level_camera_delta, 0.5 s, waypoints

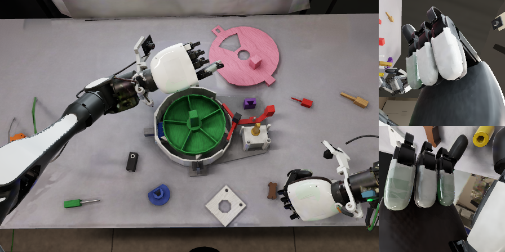R 252 827 129, 17 98 5, 96 -17 22, 32, tips 32 98 73, 37 44 78, 25 72 2, 41 69 -11, 56 66 -23. L 4 720 394, 64 77 6, 77 -64 7, 73, tips 24 -124 76, 30 -27 86, 11 -76 7, 25 -76 -5, 41 -76 -18. Camera 856, -3 94 33, 100 3 0

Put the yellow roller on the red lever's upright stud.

R500511500499500500502t500499500i500500500 L500500500500500500507t500501500i500499500
